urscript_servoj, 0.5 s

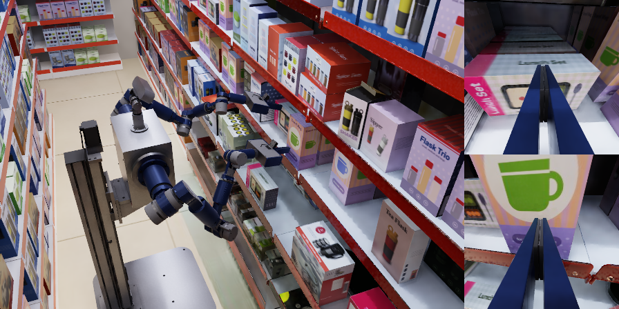R joints -61 99 60 -110 -21 68 23, 671 -88 431, 96 14 -24, 13 -99 -5, 0. L joints -140 -90 138 -93 10 73 -47, 769 173 498, 94 -14 -33, -13 -99 2, 0. Torso joints 554. Base. Camera -142 -1387 1442, 32 76 -56, 92 -39 0
servoj([-1.0678, 1.7361, 1.0548, -1.9229, -0.3716, 1.1923, 0.4024]) # right
rq_move(255) # right
servoj([-2.4382, -1.5659, 2.4143, -1.6242, 0.1812, 1.2760, -0.8198]) # left
rq_move(255) # left
set_torso([0.554])
set_base([0.000, 0.000, 0.0000])

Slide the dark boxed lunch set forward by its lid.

servoj([-1.0630, 1.7792, 1.0324, -1.8848, -0.4392, 1.1999, 0.4217]) # right
servoj([-2.4607, -1.5747, 2.4065, -1.6069, 0.1774, 1.3191, -0.8187]) # left
set_base([0.000, 0.000, 0.0001])
